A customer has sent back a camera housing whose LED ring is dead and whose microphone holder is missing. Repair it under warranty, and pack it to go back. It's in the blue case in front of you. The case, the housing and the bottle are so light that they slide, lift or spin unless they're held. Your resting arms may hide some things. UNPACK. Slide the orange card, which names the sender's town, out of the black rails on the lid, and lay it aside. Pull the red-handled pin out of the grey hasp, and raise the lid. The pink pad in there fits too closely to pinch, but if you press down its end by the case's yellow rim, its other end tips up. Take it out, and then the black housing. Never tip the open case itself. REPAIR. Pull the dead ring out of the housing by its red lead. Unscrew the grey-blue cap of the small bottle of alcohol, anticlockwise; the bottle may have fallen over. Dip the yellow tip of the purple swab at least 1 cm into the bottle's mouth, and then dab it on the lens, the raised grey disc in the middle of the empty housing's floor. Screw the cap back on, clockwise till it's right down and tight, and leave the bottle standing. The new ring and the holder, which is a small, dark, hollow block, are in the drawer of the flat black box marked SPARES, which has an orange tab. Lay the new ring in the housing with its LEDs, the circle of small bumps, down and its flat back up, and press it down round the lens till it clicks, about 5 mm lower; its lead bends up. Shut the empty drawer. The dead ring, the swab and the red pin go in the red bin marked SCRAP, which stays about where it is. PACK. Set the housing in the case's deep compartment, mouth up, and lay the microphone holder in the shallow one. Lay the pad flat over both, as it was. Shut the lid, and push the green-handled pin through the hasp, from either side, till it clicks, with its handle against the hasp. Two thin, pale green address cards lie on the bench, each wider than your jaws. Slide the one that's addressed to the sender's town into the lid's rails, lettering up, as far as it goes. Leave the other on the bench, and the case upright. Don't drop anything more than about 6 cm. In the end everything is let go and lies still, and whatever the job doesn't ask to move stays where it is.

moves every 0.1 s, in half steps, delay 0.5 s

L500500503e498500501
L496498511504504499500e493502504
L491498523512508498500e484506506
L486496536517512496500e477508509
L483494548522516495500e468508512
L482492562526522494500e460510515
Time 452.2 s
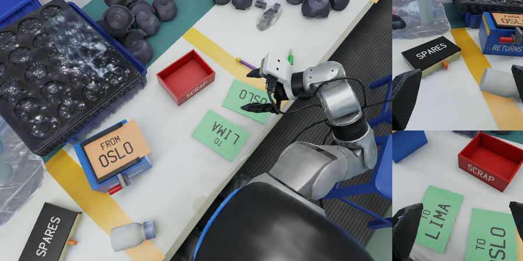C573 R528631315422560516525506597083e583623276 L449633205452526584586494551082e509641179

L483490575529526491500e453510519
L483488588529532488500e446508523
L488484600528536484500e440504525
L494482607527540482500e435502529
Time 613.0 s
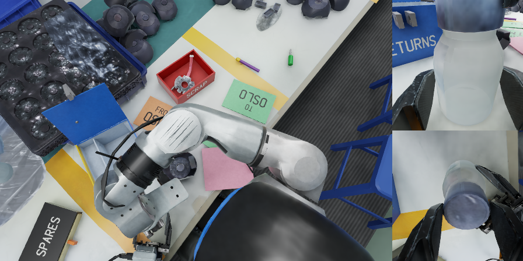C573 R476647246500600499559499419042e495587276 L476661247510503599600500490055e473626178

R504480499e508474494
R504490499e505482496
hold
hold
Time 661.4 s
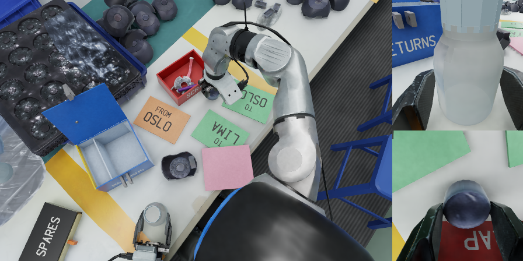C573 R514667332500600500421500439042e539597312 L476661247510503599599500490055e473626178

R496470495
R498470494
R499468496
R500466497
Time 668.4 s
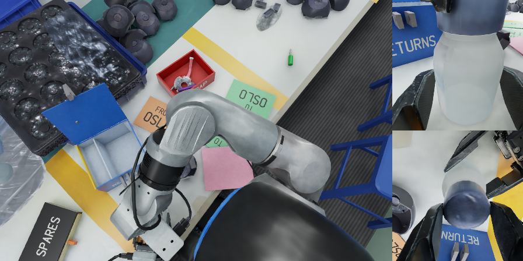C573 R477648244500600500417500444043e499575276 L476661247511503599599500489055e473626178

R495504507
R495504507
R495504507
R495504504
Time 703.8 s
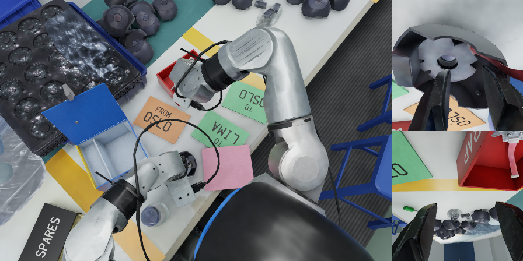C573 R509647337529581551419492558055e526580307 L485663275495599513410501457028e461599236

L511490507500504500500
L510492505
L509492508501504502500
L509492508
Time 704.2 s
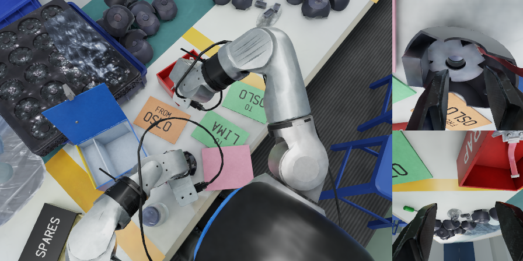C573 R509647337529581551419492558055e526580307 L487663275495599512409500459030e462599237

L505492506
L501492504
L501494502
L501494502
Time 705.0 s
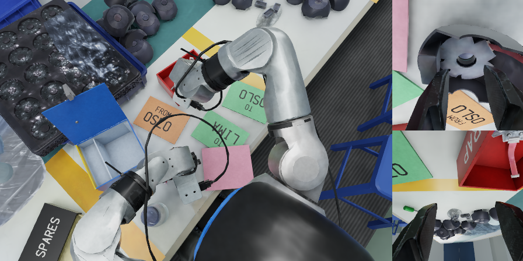C573 R509647337529581551419492558055e526580307 L489662277494599512407499463030e464598239

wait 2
L498504501
L500510500
L500514500
L499518498
L499518498500498500500
L499518498
L500518500
L500518500
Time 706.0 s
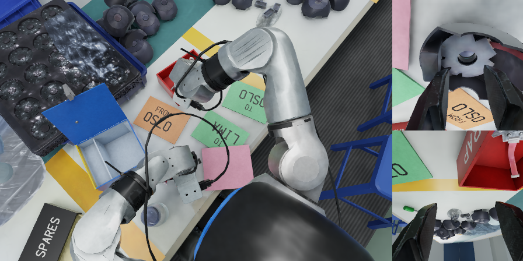C573 R509647337529581551419492558055e526580307 L490661277494599512407499463030e464598239

L500518500498498501500
L499516498
L499516498
L499518498
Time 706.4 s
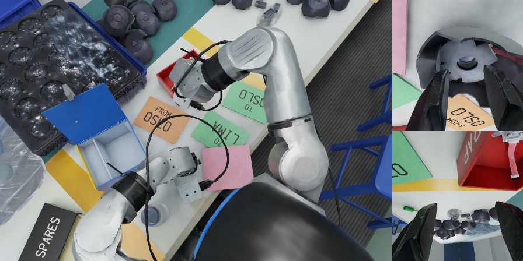C573 R509647337529581551419492558055e526580307 L490664277494599512408499462030e464600239

L499520498499498498500
L499518498
L500516497
L500516497
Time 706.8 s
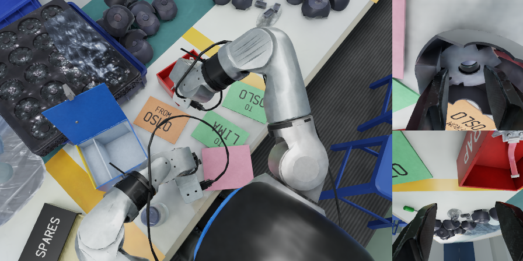C573 R509647337529581551419492558055e526580307 L490665277494599512408499461030e464601240

L500516497
L500514497
L502514496
L500514494
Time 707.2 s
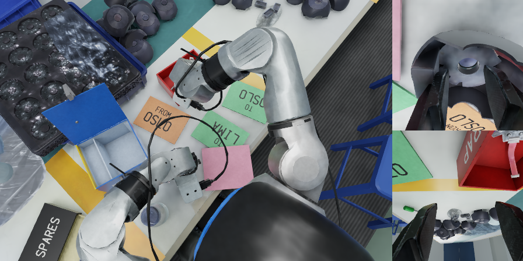C573 R509647337529581551419492558055e526580307 L489666277494599512408499460030e464601240

L500514494
L500514494
L500514494
L502514496
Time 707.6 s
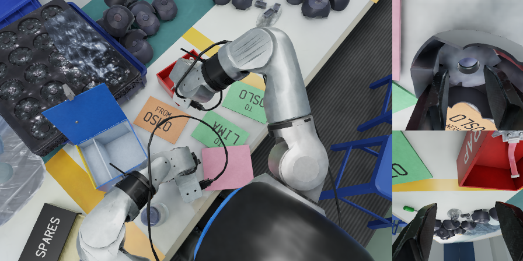C573 R509647337529581551419492558055e526580307 L489667277494599512408499460030e464601240

L500514494
L500514494
L500514494
L500502494
L500490494
L500480494
L503470497
L503468497
L503468497
L503468497
L503468497
L502478496
L502478496
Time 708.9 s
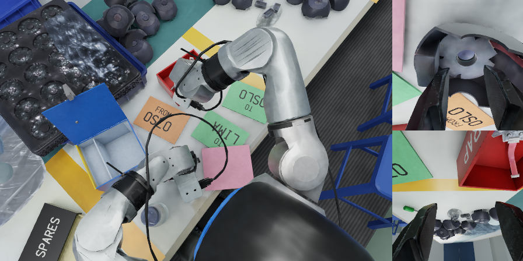C573 R509647337529581551419492558055e526580307 L489663277494599512409499459030e464599239

L502474499
L502474499
L502472499500500500520
L500470497500500500520
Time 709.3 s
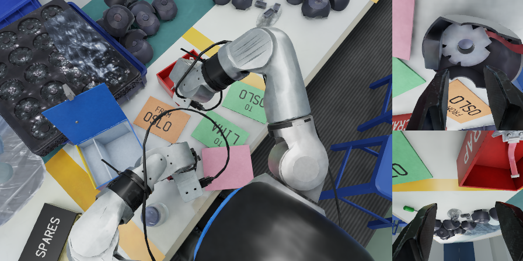C573 R509647337529581551419492558055e526580307 L489657277494599512409499459030e463595239

L500474497500500500510
L498476494
L494474490
L491470489
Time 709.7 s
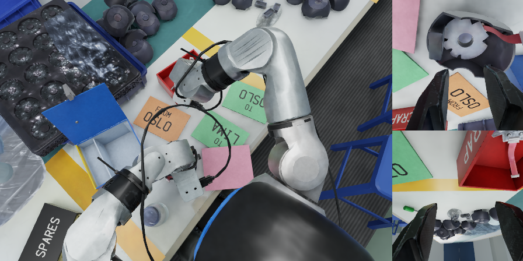C573 R509647337529581551419492558055e526580307 L489653277494599512409499460034e463593238

L492470488
L492472488
L491472487
L491472487
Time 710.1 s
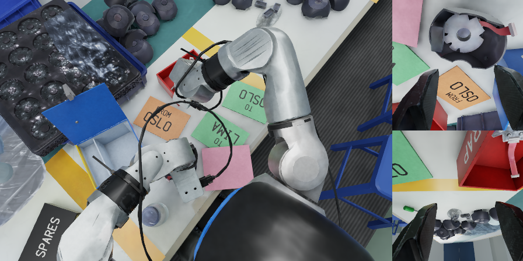C573 R509647337529581551419492558055e526580307 L488647277493599512409499459049e463589237

L494476490
L498488494
L499496496
hold
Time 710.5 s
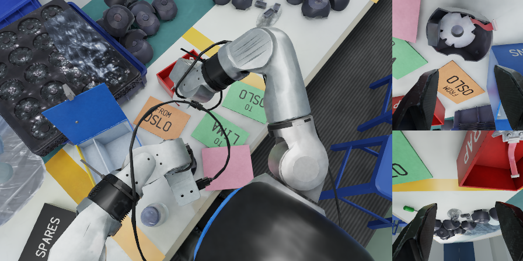C573 R509647337529581551419492558055e526580307 L487642275493599512409499459049e462586234

hold
hold
hold
L496500501500498497500e497504497
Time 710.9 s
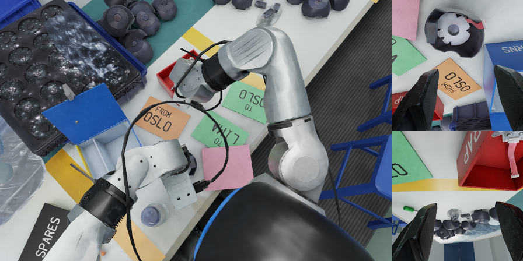C573 R509647337529581551419492558055e526580307 L486639273494599512409499460049e461584232

L487500503505494493500e490510488
L471502506509486489500e480520473
L453506506514478486500e471530456
L436510502518472484500e468536443
L418514491521468485500e469542427
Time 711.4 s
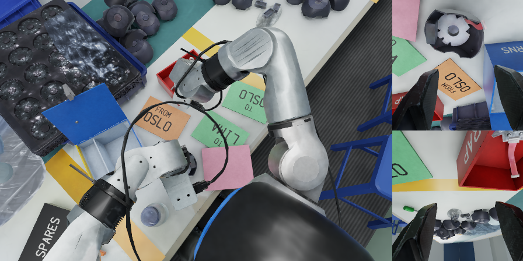C573 R509647337529581551419492558055e526580307 L486639273494599512408499460049e461585231

L403520475521464488500e473544415
L391526459518460493500e482544408
L383532437513456497500e494538403
L382536414507456502500e505530401
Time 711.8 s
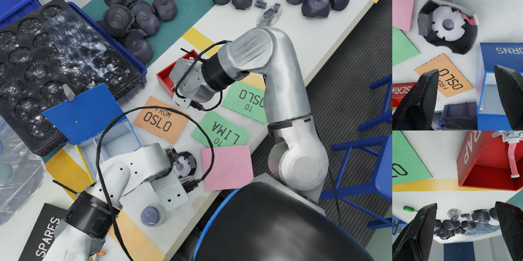C573 R509647337529581551419492558055e526580307 L480639273500599517414508450049e458588226

L387538391499456508500e516520402
L397538375493460514500e524512408
L410532364489462515500e531502416
L425524362485468516500e534494426
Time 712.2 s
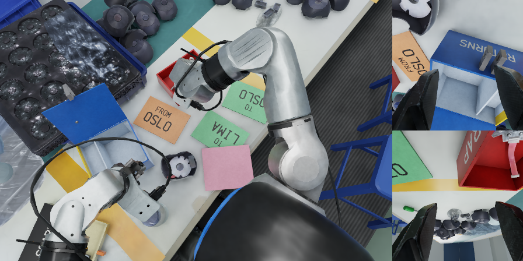C573 R509647337529581551419492558055e526580307 L459645264501596528433521428049e454596207

L442514370482474516500e533488440
L458508389482480513500e531486456
L472504411485486510500e525486468
L483502443490492506500e516490481
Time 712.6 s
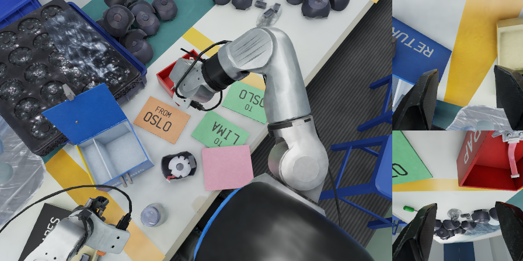C573 R509647337529581551419492558055e526580307 L439653241488597522456515412049e457599191

L494502471494496502500e508496491
L498504488
L499504490
L501504492
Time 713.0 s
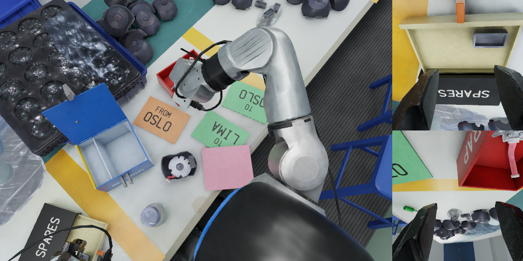C573 R509647337529581551419492558055e526580307 L431654220479597509469502405049e462597181

L501506492
L501506492
L500504494
hold
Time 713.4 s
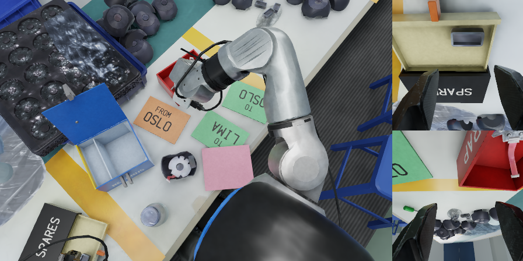C573 R509647337529581551419492558055e526580307 L430654218477597507470500405049e463596180

hold
hold
hold
L500512503
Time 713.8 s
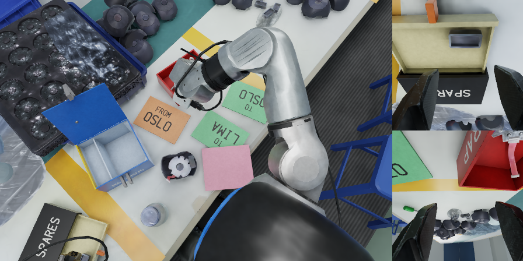C573 R509647337529581551419492558055e526580307 L430654217478597507470500405049e464596179

L501524504
L501532507
L502530506
L502530506
L503532503
L503536503
L500536503
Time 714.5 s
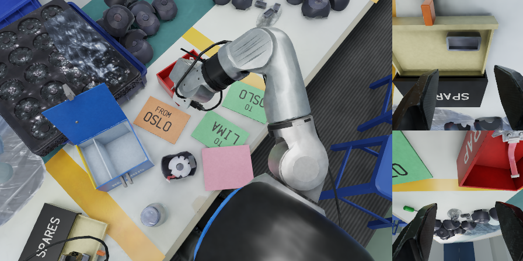C573 R509647337529581551419492558055e526580307 L430657217477597506471499404049e463597180

L500526503
L498514501
L500506500
L503504500
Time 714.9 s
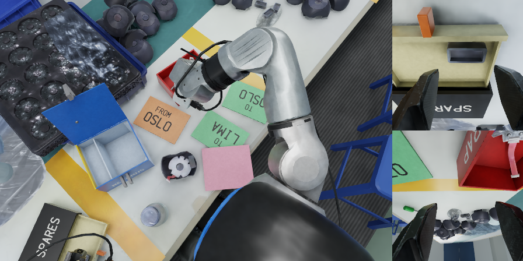C573 R509647337529581551419492558055e526580307 L430662217477597506471499404049e463599180

L504504502
L504504502500502500492
L501502502500502500492
L501502502500502500484
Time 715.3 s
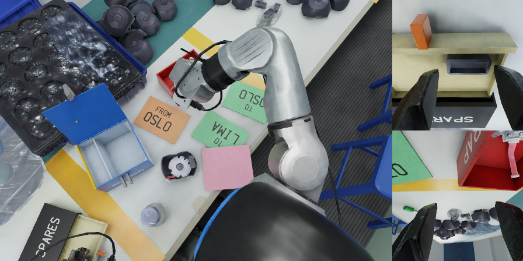C573 R509647337529581551419492558055e526580307 L430666217477597506471499404049e462601181

L503500500500502500486
L501500502500500500490
L501500502500500500492
L500500500500500500492
hold
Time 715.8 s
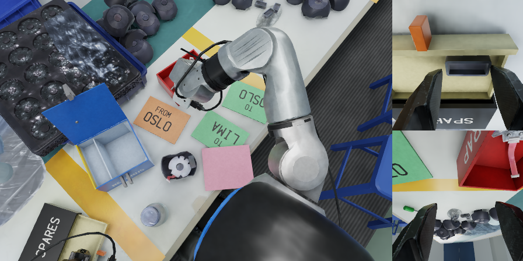C573 R509647337529581551419492558055e526580307 L430666217477597506471499404038e462601181

hold
L500488500
L500476500
L501466502
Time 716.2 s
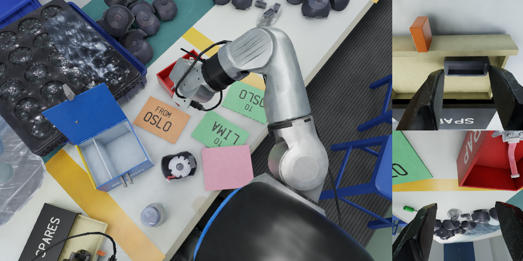C573 R509647337529581551419492558055e526580307 L430666217477597506470499405038e462601181

L500462503
L500462503
L501462502
L501460502
L501466502
L502468509
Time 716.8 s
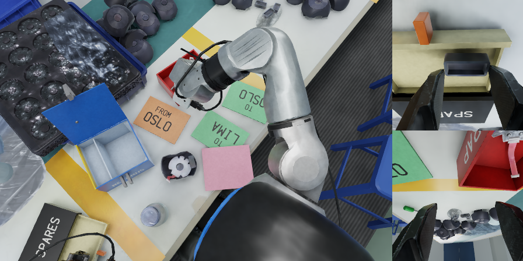C573 R509647337529581551419492558055e526580307 L430662217477597506470499405038e463599180

L502468514
L501466517
L503466519
L504466520
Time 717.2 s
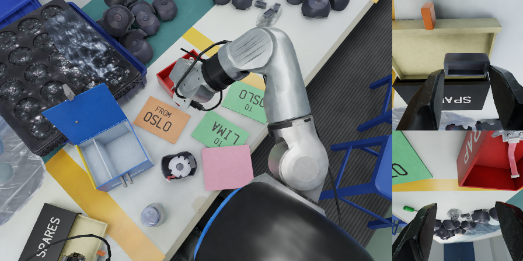C573 R509647337529581551419492558055e526580307 L430657217477597506470499405038e463597180

L504466520
L503474516
L503474516
L501470517
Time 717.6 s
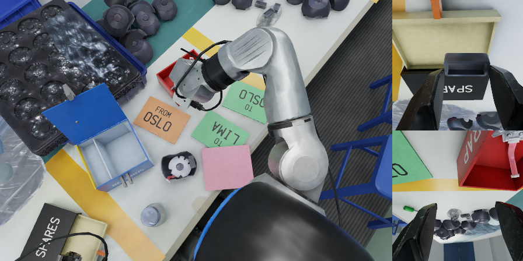C573 R509647337529581551419492558055e526580307 L430651219476597505470498405038e463596180

L501466520
L503466519
L503466519
L503466519
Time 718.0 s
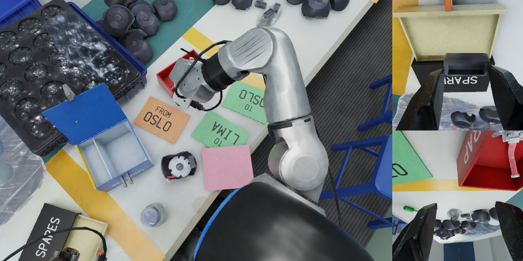C573 R509647337529581551419492558055e526580307 L431647221477597506470498405038e462595181

L502474514
L502474514
L501470517
L503464521
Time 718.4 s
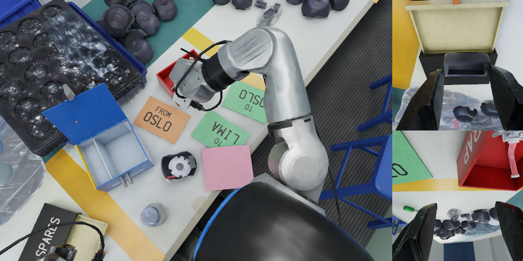C573 R509647337529581551419492558055e526580307 L431642224476597505470498405038e461595182

L503464519
L503466519e498476513
L503468519e498474513
L504482507
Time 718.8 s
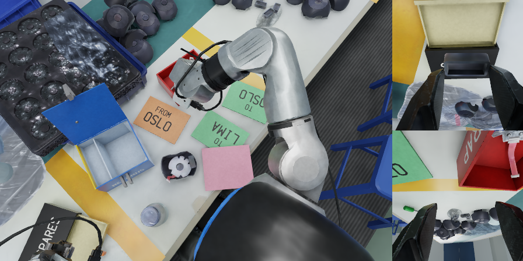C573 R509647337529581551419492558055e526580307 L432638226477597505470498405038e461594184

L504498502499496493490
L503498503
L500496506
L498494504
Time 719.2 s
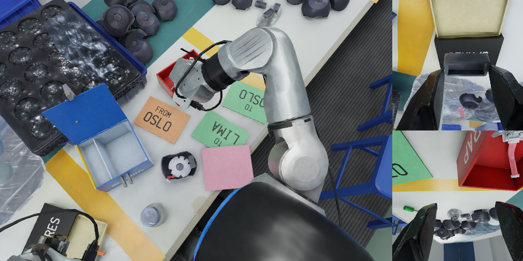C573 R509647337529581551419492558055e526580307 L431631229475597507469498405038e460592186

L498494504
L501496504
hold
hold
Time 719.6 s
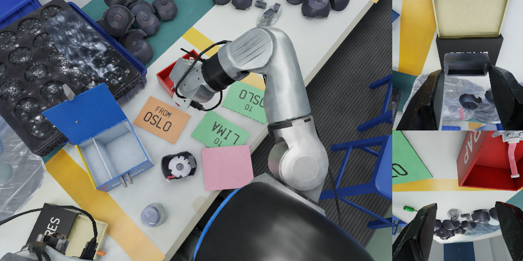C573 R509647337529581551419492558055e526580307 L432631229477597505470498405038e459590187

hold
L501500504e498500501
L501504517503496495490e495502510
L504510533505490490490e490502522
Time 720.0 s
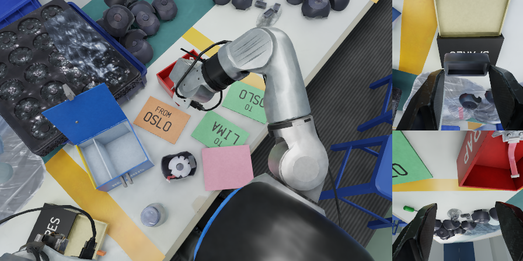C573 R509647337529581551419492558055e526580307 L432630230477597506471499404038e459590187

L505516549507482484490e484502534
L508522562507474481490e481502545
L508526572506468479490e480502557
L509528576503462479490e482502565
L508528577500458482490e486500573
L508530574496454485490e492496577
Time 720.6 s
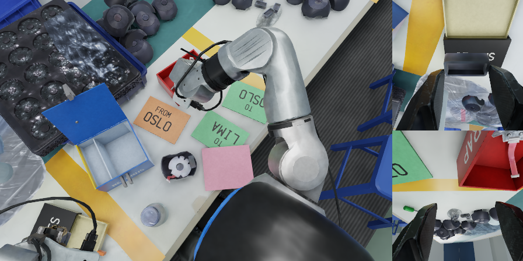C573 R509647337529581551419492558055e526580307 L433631234480598507473502404038e458590190

L504528570492452491490e499494582
L501526562490450498490e506492581
L497524555488450505490e513492581
L493518548489452512490e519490575
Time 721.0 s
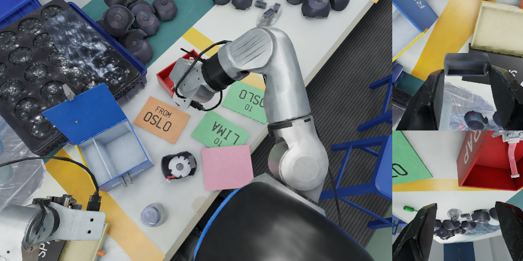C573 R509647337529581551419492558055e526580307 L435635248492599507489506401038e455591201

L490512540489454518490e523490570
L485504531493456522490e526492562
L482498526494460524490e526492552
L481494518497468524490e524492540
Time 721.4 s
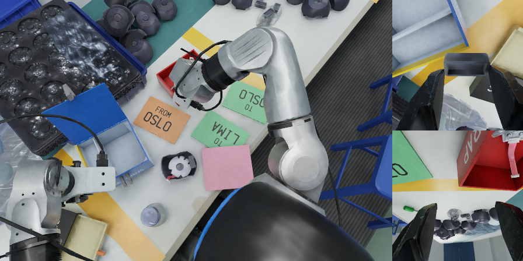C573 R509647337529581551419492558055e526580307 L439641263496600499517500402038e455590218

L482492513498474520490e519494531
L480490504500482516490e511494517
L483492501501490510490e506496508
L484492500501496507490
